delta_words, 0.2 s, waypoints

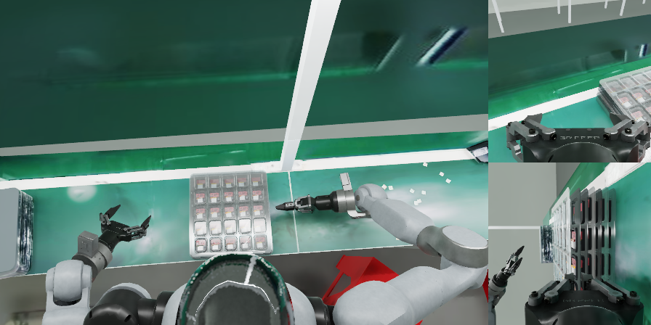R 109 1200 341, -97 24 -3, 24 97 1, 11. L -334 1091 302, 27 59 76, 95 -2 -32, 102. Camera 1287, -1 92 39, 100 1 0

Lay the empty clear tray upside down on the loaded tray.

R left 5 down 3 near 1 ccw 1 tipleft 4 close 1
